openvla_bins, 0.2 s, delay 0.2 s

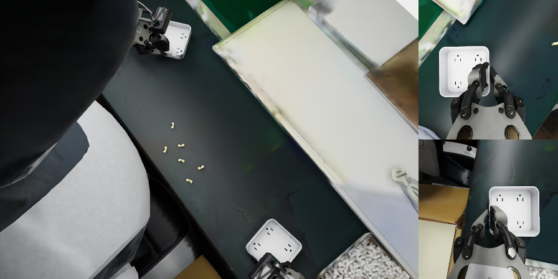R 131 308 872, -51 -25 82, 68 -70 21, 2. L -133 -255 1033, 67 37 64, -26 93 -27, 2. Camera 970, 0 -28 -96

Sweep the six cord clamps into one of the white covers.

128 130 128 127 128 128 0 128 129 128 128 128 129 0
